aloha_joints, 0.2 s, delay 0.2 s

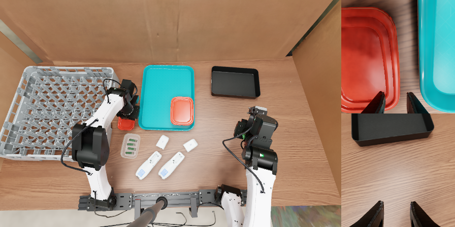R joints -16 57 54 -44 -1 0, 286 -341 234, 68 -22 -70, -29 -96 2, 21. L joints -12 122 93 -61 1 -3, 395 162 51, -2 -3 -100, -18 -98 3, 21. Camera 54 -33 945, 37 0 -93, -4 -100 -1
[-0.209, 2.124, 1.622, -1.066, 0.024, -0.044, 0.23, -0.271, 0.997, 0.947, -0.768, -0.012, 0.004, 0.22]

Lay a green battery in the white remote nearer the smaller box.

[-0.231, 1.970, 1.527, -1.079, 0.024, 0.284, 0.24, -0.271, 0.997, 0.947, -0.768, -0.012, 0.004, 0.24]
